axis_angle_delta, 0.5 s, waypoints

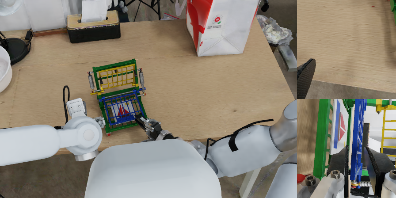R 555 -28 74, 81 57 -17, 14 9 99, 16. L 525 156 115, 64 11 -76, 17 -99 0, 89. Camera -122 22 1037, 62 -8 -78, -13 -99 0

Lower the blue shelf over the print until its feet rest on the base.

right position: -5.4 -0.8 1.1; rotation: -0.67 0.00 0.74 0.2; gripper: 1.5
left rotation: -0.28 0.80 0.54 0.1; gripper: 8.9
